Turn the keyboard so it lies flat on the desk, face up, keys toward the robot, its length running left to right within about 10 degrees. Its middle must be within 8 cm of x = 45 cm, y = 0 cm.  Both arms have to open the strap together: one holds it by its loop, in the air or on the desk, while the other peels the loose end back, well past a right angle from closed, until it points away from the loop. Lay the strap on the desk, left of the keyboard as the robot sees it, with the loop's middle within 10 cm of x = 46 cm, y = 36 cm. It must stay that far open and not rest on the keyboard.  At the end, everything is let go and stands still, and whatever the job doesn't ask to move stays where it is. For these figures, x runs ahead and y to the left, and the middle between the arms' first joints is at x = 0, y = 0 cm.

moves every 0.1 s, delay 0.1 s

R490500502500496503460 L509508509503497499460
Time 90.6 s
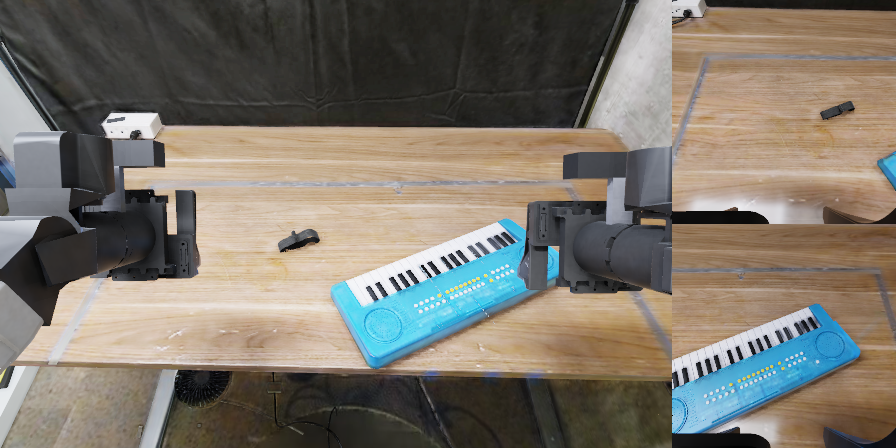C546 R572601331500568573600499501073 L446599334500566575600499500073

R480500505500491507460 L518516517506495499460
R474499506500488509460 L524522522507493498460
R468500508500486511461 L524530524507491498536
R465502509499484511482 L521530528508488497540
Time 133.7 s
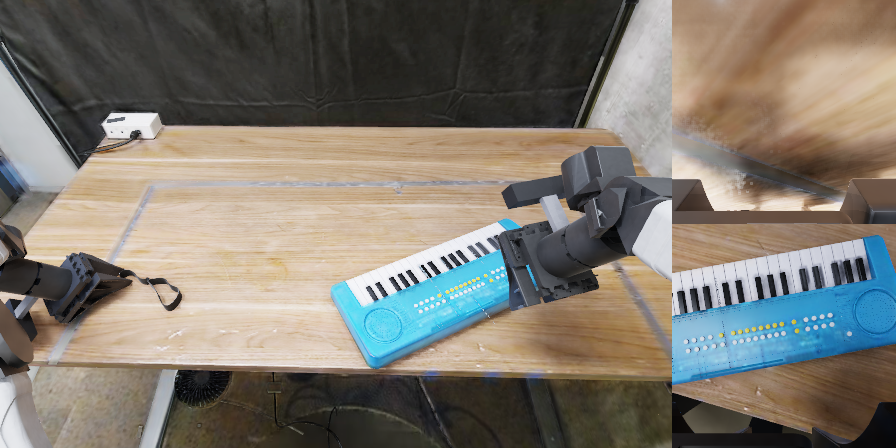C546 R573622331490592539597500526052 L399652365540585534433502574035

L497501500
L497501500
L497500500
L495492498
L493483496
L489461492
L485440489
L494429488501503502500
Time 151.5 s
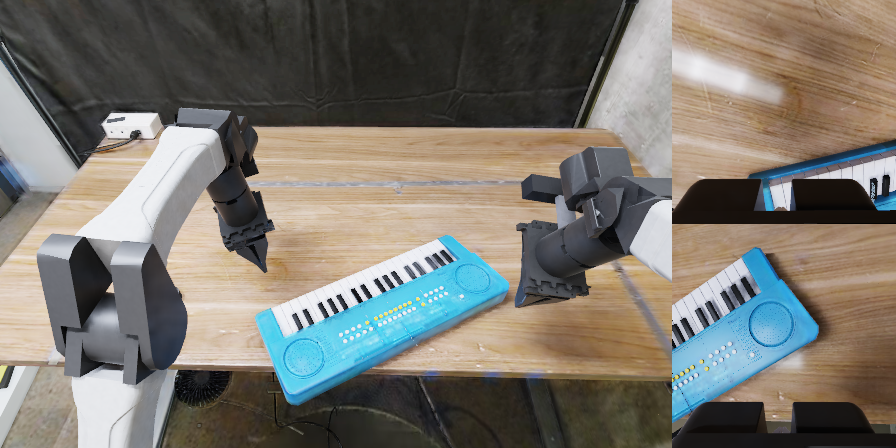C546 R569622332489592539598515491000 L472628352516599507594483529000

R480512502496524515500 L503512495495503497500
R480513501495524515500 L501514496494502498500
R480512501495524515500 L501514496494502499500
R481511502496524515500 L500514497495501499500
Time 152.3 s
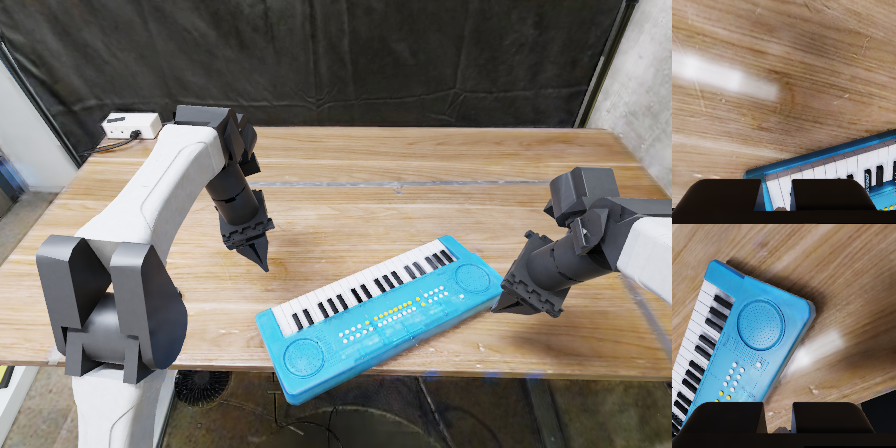C546 R562628332487592536577533445000 L472627351518598506594481527000

R482504503499521513500 L500515498495501499500
R483501503500518511500 L500515498495501499500
R484499503501516510500 L500514498495501500500
R484498503501515510500 L500510498497501500500
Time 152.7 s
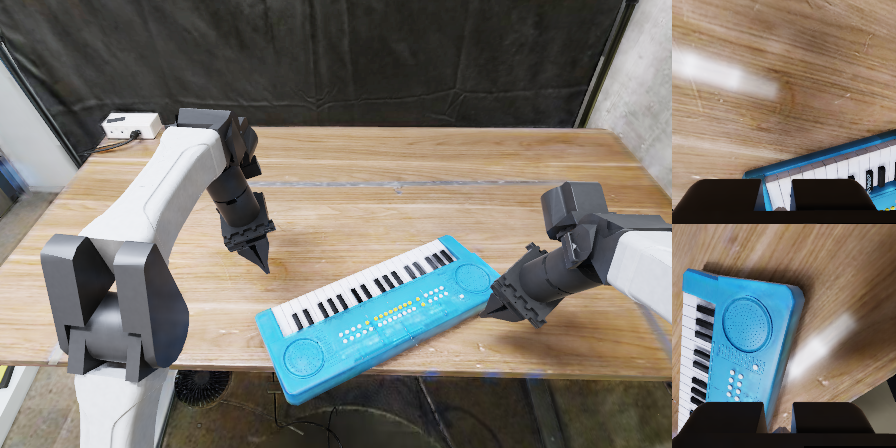C546 R558631332486592536560537429000 L473629351519598504594481527000

R484499503501515510500 L500504499
R487499502501511508500
R490498501502507506500
R492497501502503504500
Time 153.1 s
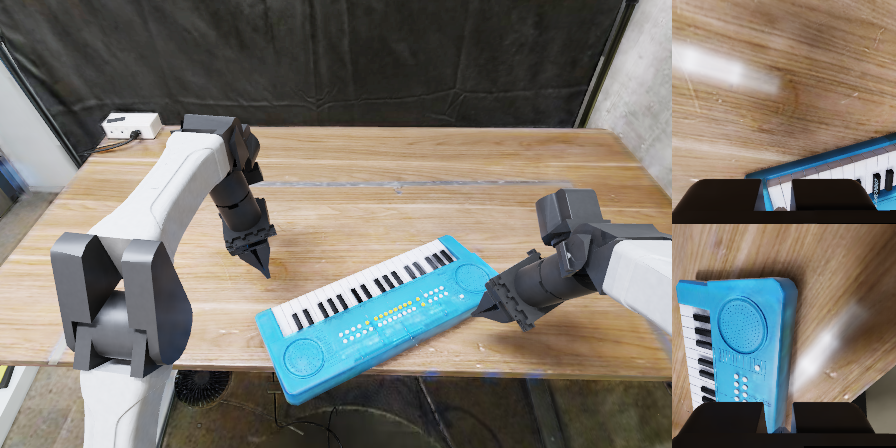C546 R556632333485592537548539421000 L473631351519598501595482527000

R493496500503501503500
R493496499502500502500
R493497499502500502500
R493497498
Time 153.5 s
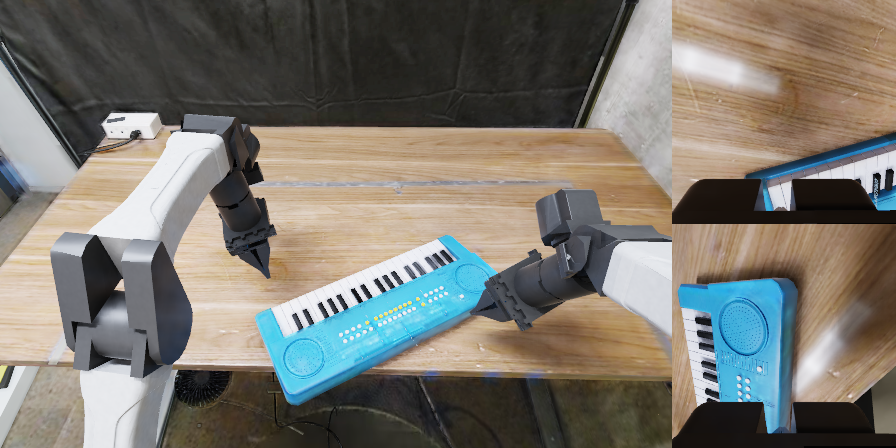C546 R556632333485591537545540420000 L473631351519598501595482527000

R493497498
R493497498
R494497498
R494497498
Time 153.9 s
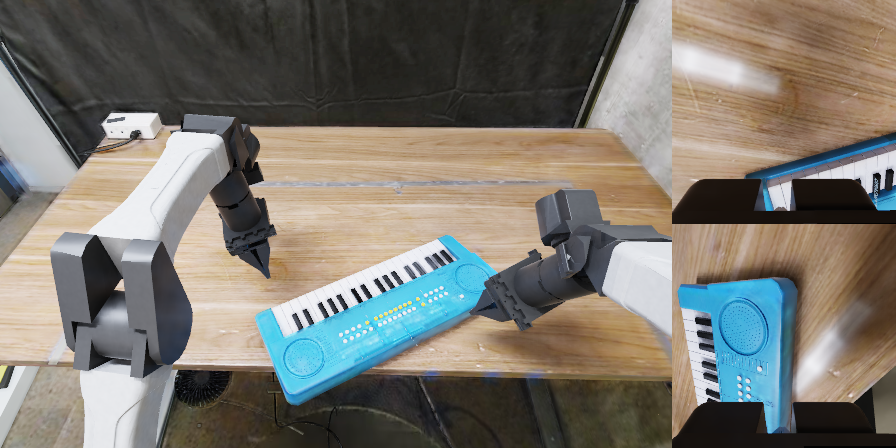C546 R556632333485591538545540420000 L473631351519598501595482527000

R495498498
R495499498
R495500498
R495499498
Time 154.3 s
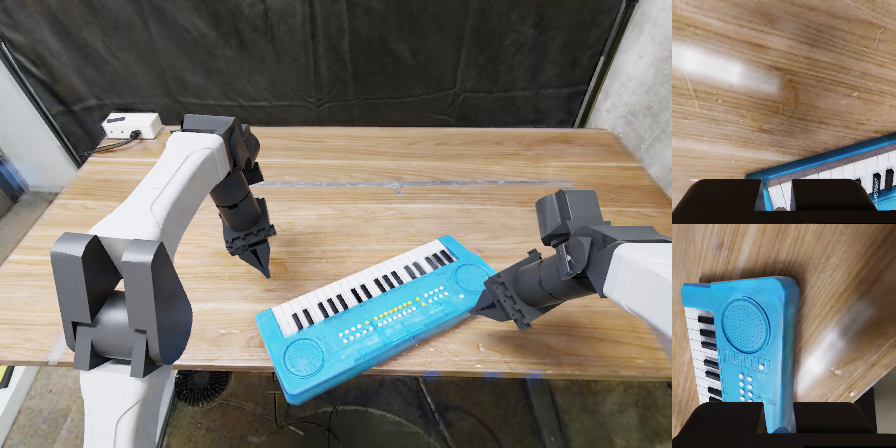C546 R555631333484591538545541420000 L473631350519598501595482527000

R496499498
R496499498
R496499498
R496499498
R496499498
R496499499
R497499500
hold
